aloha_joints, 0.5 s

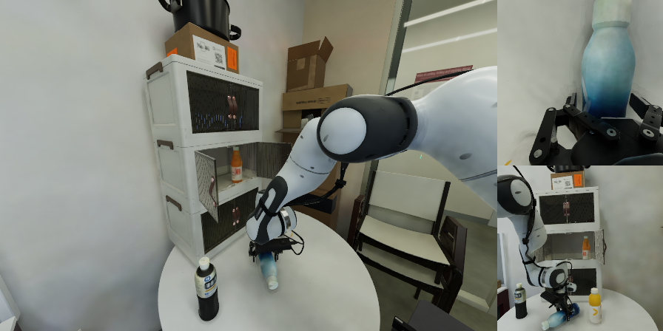R joints 0 48 -2 -108 2 156 24, 608 -22 13, 0 0 -100, 44 90 0, 89. Camera 164 339 612, 82 -51 -25, -53 -85 -1
[-0.003, 0.841, -0.032, -1.890, 0.026, 2.724, 0.420, 1.00]

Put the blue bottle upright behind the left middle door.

[-0.003, 0.845, -0.034, -1.883, 0.031, 2.724, 0.406, 1.00]
